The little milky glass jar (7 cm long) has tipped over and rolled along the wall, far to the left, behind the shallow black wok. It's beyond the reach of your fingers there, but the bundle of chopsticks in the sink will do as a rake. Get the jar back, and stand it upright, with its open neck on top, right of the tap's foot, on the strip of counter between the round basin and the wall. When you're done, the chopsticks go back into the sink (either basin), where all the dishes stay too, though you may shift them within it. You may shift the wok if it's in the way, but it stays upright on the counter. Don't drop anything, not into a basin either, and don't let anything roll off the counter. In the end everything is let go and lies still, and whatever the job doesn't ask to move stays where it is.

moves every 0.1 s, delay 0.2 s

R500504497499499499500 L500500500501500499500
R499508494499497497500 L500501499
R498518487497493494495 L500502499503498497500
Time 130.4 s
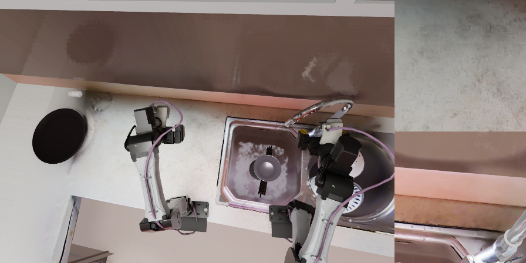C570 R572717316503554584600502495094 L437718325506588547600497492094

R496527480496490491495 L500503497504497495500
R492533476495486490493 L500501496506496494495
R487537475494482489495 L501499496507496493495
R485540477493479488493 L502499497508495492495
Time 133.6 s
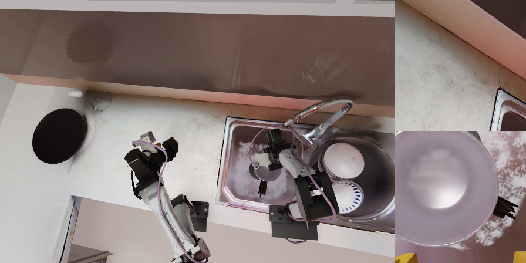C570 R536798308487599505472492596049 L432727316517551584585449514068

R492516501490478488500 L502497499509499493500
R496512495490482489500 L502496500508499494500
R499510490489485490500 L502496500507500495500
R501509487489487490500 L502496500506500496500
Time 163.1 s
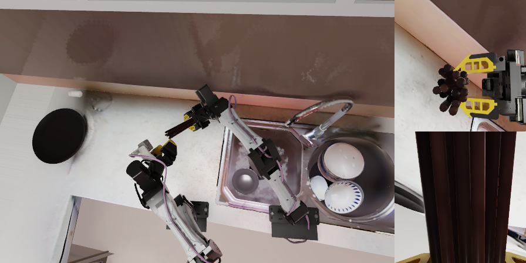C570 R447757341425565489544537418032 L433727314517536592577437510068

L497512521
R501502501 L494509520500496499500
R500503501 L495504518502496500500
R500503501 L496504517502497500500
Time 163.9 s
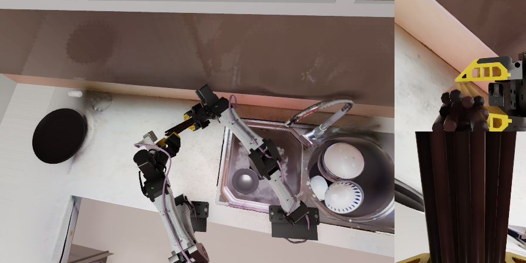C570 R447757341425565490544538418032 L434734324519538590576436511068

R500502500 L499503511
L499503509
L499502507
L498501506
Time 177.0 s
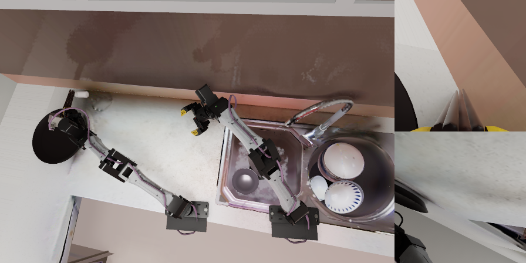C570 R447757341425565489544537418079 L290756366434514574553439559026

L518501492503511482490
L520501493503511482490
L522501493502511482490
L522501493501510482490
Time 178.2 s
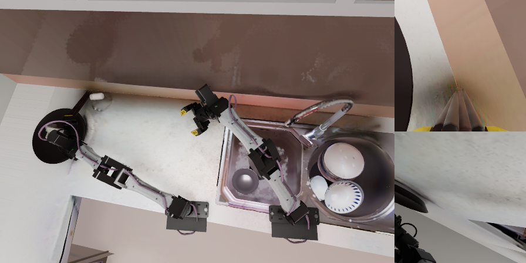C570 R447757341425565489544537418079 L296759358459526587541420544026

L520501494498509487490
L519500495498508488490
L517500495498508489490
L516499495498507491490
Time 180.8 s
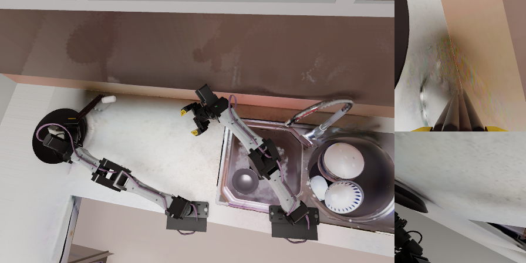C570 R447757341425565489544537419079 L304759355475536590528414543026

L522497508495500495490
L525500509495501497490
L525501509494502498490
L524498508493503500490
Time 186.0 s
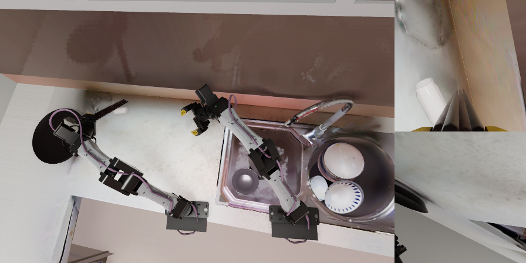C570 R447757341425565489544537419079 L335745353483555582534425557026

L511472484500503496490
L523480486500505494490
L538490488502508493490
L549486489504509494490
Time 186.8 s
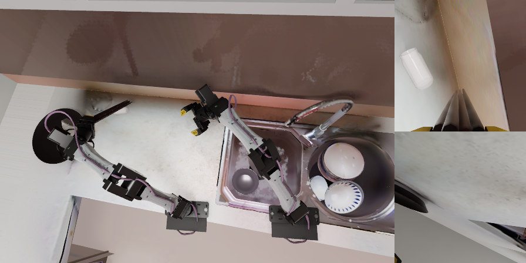C570 R447757341425565489544537419079 L346735345492555583533423554026

L551485496506510507490
L549487495506509507490
L547488493506509508490
L547488492507508509490
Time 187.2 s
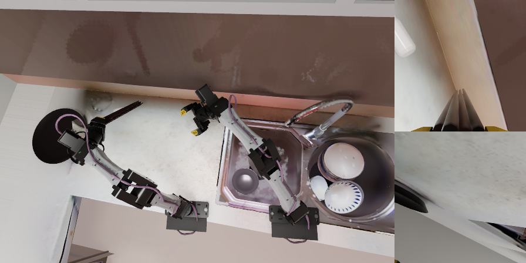C570 R447757341425565489544537419079 L361734342497552585539422549026

L547488492507508509490
L547488492508508509490
L546487493509508508490
L546489492509508507490
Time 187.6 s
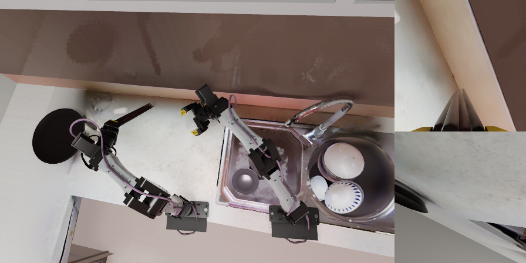C570 R447757341425565489544537419079 L375734338499549587547423544026

L546491493509509506490
L546492493509509506490
L546495493508509506490
L547497492508509507490
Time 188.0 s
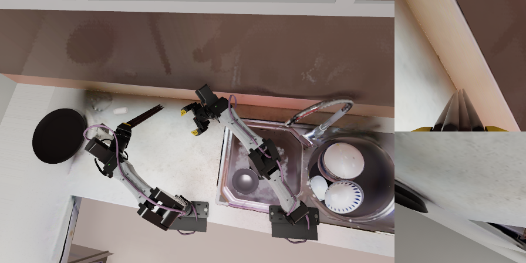C570 R447757341425565489544537419079 L389733335503544590554424535026

L546499492507510507490
L545502492506510508490
L543505492505510509490
L542508491504509509490
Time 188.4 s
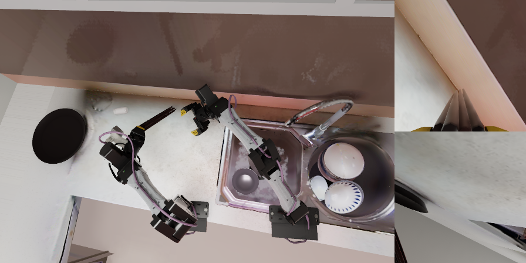C570 R447757341425565489544537419079 L404734332508539592561426526026

L540511489503509510490
L537514488503508511490
L532512490502506511490
L529510492502505510490
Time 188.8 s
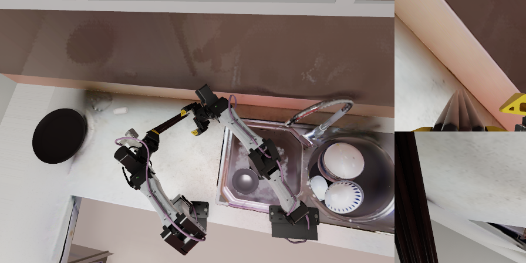C570 R447757341425565489544537419079 L418738328516537591569430516026

L522501496502502508490
L518495499501500505490
L514490501500498503490
L513489502500497501490
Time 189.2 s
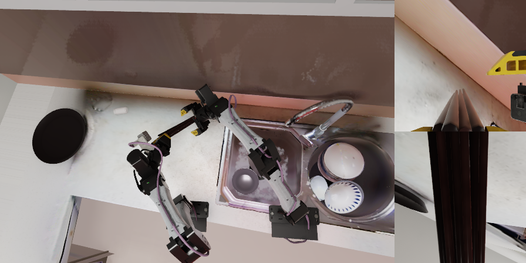C570 R447757341425565489544537419079 L428739326519537591576436509026

L511486501500496500490
L510482502500495499490
L506482501501495499490
L503484501501495499490
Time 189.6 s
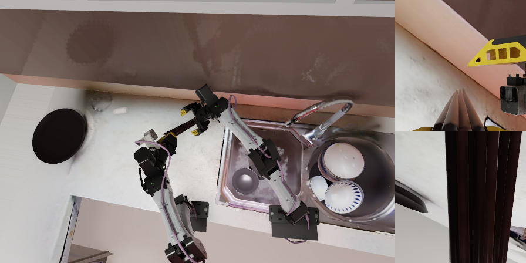C570 R447757341425565489544537419079 L434738327520538590577437509026

L499489500501495499490
L497491500501496500490
L497491499501497500490
L497490499502497500490
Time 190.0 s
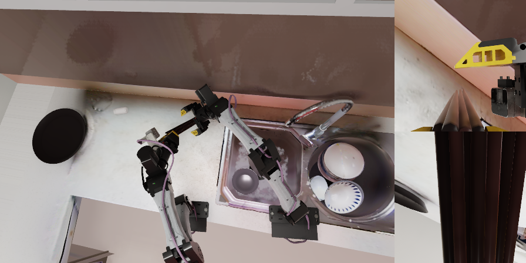C570 R447757341425565489544537419079 L435736327519538590577437511026

L498490500502497500490
L498489500502497500490
L498490500
L499493500
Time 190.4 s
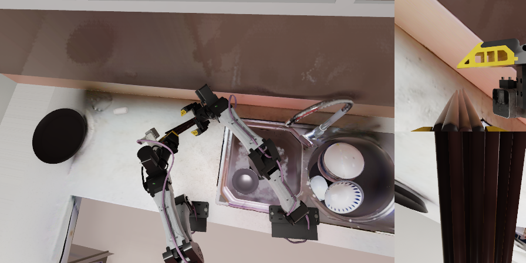C570 R447757341425565489544537419079 L435735327518538591577437512026

hold
hold
hold
hold
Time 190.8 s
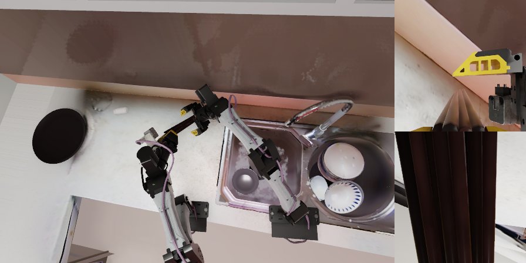C570 R447757341425565489544537419079 L434733327516537592576437512026

R500500500500500500460
R500500500500500500460
R500500500500500500460
R500500500500500500460
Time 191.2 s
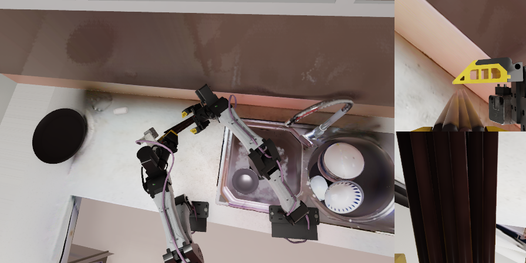C570 R447757341425565489544538419036 L435733327517537591576436512026

R500501499500500500468
R500500499500500500468
R500500499500500500468
L499499501501500501540
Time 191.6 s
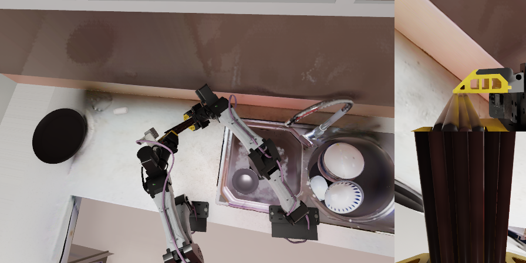C570 R447757341425565490544538419032 L435734327517538591576436512026

L499499501501500501540
L499500500500500501533
R500497501 L500504499
R499496501 L500505498
R499496501 L501506498
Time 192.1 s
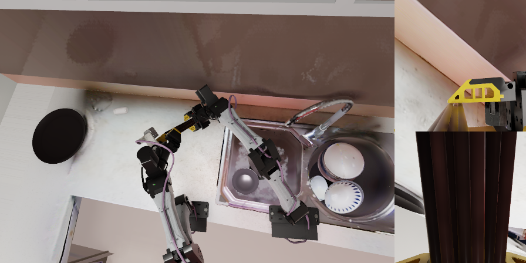C570 R448758341425566489545537418032 L435732327516535592577437510066

R499496501 L501506498
R501500504 L499504497
R503503507 L497501496
R509511512 L495495493
R515519517502500499490 L492490491
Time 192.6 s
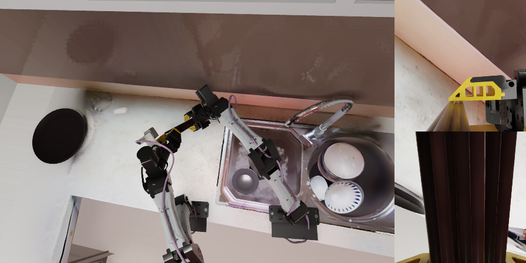C570 R448758341425566489544537418032 L434732327516537592577437512066

R524524513503499496490 L489491492498500499500
R529526506504497493490 L489493494497500498500
R533526493506495490490 L486503502493498497500
R535515484509494488490 L482510509490496496500
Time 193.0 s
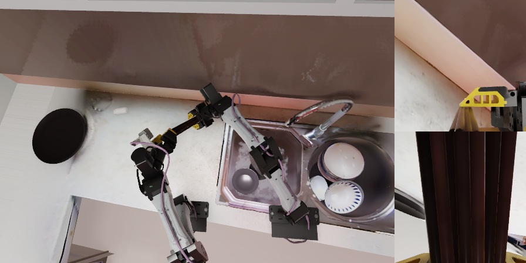C570 R455766344429570489546534418032 L429726325512536593577437514066

R537503480512493489490 L478518515488493496500
R537491482515493490490 L474520516487489497500
R537490483515492491490 L471520516487487497500
R538496485514492490490 L471515516488486498500
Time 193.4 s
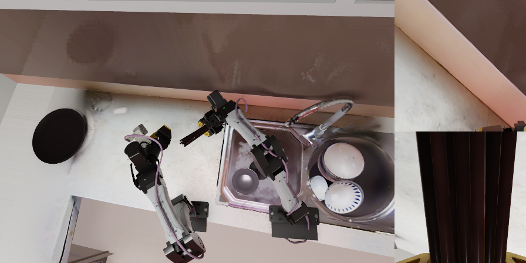C570 R465773336439578487555530422032 L423731330509546589574437525066

R539503485513493489490 L470516517489486498500
R540507485512493488490 L471519517488486497500
R540507484512494489490 L471520517488486497500
R539505486512494489490 L471519517488485497500
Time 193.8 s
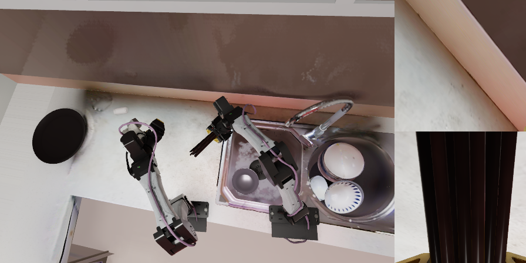C570 R477775328449586490564529429032 L414735336498555583569440541066

R539506486512494490490 L471519516489485497500
R538506487511495490490 L471519515489485497500
R539509487510495490490 L472520515489485498500
R539510488508496490490 L472521515489484498500
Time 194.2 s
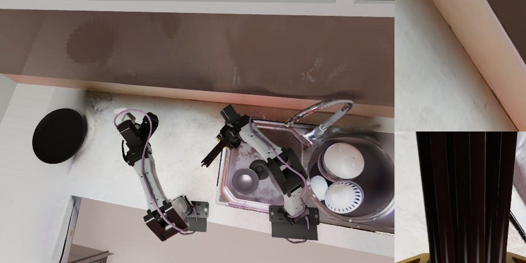C570 R488779321459591494570527434032 L405739343489563577563445555066

R539512489507496490490 L473522515489484498500
R540514489506497490490 L472523514489484498500
R540516489505496490490 L472523514489484498500
R540517490505496490490 L472524513488483498500
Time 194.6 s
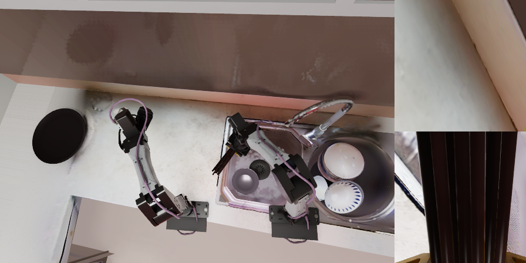C570 R499784315469595497575523437032 L397744350479570568555450567066

R539517492505495491490 L473525512488483498500
R539518492504494491490 L474526511489483498500
R539519494504492491490 L474528510489483499500
R539521494504491491490 L474529509489483499500
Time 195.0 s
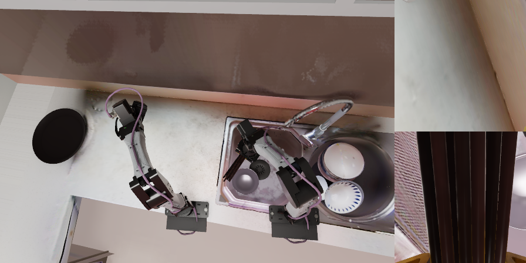C570 R511790310477597497578517440032 L388748357470575559544456578066

R540522495505489491490 L474529509489483499500
R540522495505488491490 L475530508489482500500
R539522497506487491490 L475530508489482500500
R539522498507486491490 L476531507489482501500
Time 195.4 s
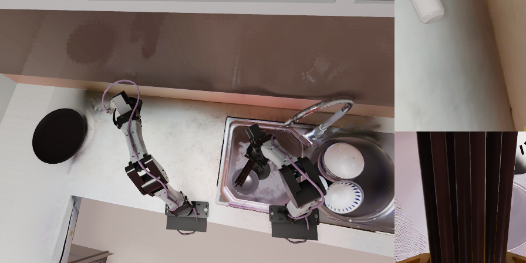C570 R524799306485599496584511447032 L378754364461579548531463587066

R539523498506484491490 L475531506489482501500
R540523497506483490490 L475532504489482502500
R539525497505483490490 L476533504489482502500
R538527495504483489490 L476533503490483502500
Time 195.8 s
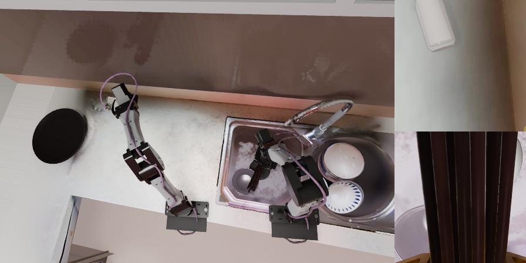C570 R534806304491600499590508456032 L371759370453580538520467592066

R530533495503486491490 L478534502490483503500
R523538495501488492490 L479534500490483503500
R514542497501492494490 L484531496491486502500
R509539501501495496490 L490527492492489501500
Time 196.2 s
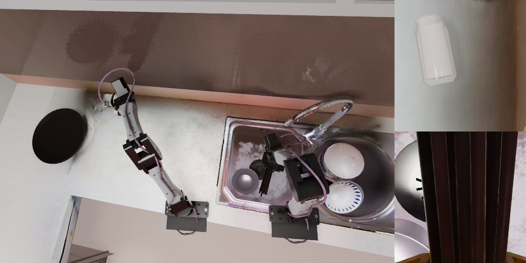C570 R543816302498600501595502469032 L362766376444578528507471596066

R506531502502497497490 L496522489492492500500
R506525503502498497490 L498517489493494500500
R506522501501499497490 L499516491494495500500
R507521498500499497490 L501517490493496500500
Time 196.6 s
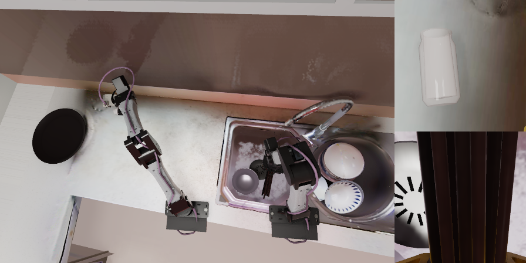C570 R543825302498600503596502471032 L360768377442578523502473596066

R507518496499499497490 L501518490494497499500
R507515496499499497490 L502518491494497499500
R507512495498499496490 L502518491494497499500
R507512493497499496490 L502518492494498499500
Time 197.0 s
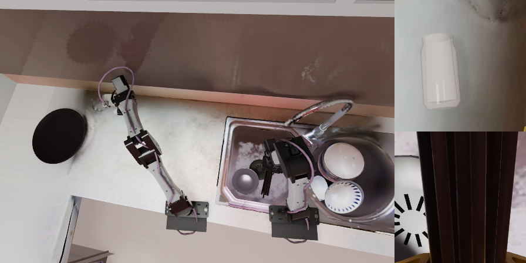C570 R543830303498600505596503472032 L360767376441578522501473596066

R508512493497499496490 L502515493495498499500
R507513494497499496490 L502509495497499499500
R507511495498499496490 L501504497
R507508496498500497490 L501502498
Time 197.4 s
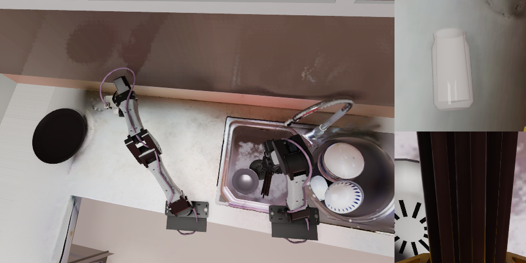C570 R543833303498600504596503472032 L360772374441579518499477597066

R507505495498500497490
R507505494497499497490
R507505493497499496490 L499497501
R507505492496500496490 L499496502
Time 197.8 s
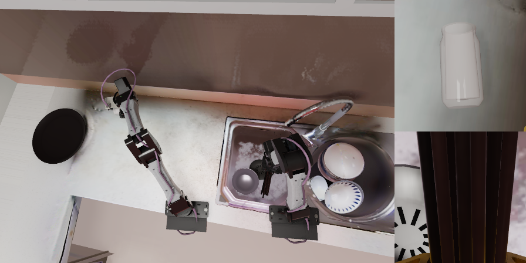C570 R543834304498600506596503472032 L360773373441579516499479598066

R507504493497500497490 L499496502
R505502495498500498490 L499496502
R504501496 L499496502
R502500496 L499496502
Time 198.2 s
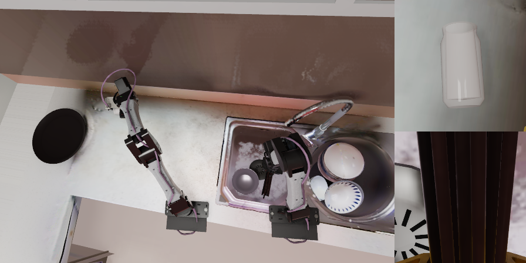C570 R544835303500600504596501472032 L360773373441579516498479598066

R501500496 L499496502
R500500497 L499496502
R500500498 L499496502
L499496502
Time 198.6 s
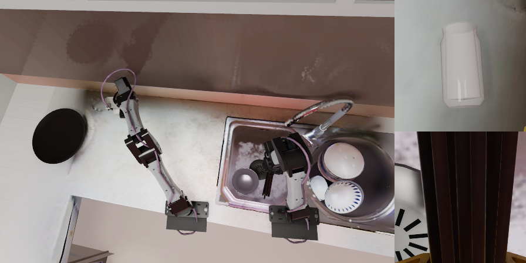C570 R545835302501600503596500472032 L360773373441579516498479598066

L499496502
L500497501
hold
hold
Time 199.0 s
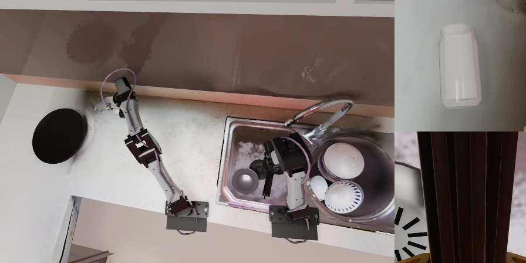C570 R545835302501600503596500472032 L360772374441579517499478598066

hold
R500501499499500500504 L499503501
R500503499 L497507501499500501500
R500505499 L494517503498500502495
R499508500 L490526503497500503495
R499508503 L487534503496500503493
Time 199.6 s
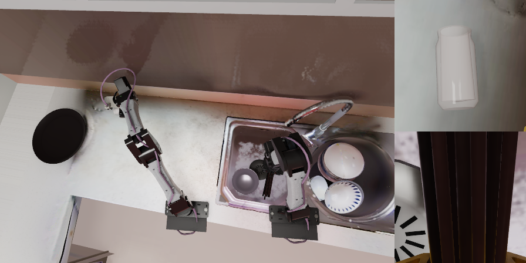C570 R545835301501600501596499472032 L360772375441578518499477597064

R498508506 L487537502494500503500
R497506509503500501500 L490533501494500502500
R496506510504500501500 L489525501496500502500
R497506510504500501500 L488517501497500503500
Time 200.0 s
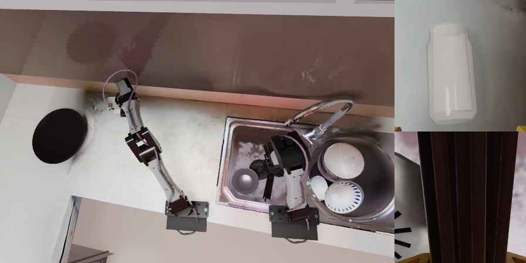C570 R545838299502600499596498472032 L358781376439578516499479598058

R497506509503500501500 L488513500498500503500
R497504509503500501500 L489511498498500502500
R497504509503500501500 L489514497497500501500
R497504509503500501500 L489516496497499501500
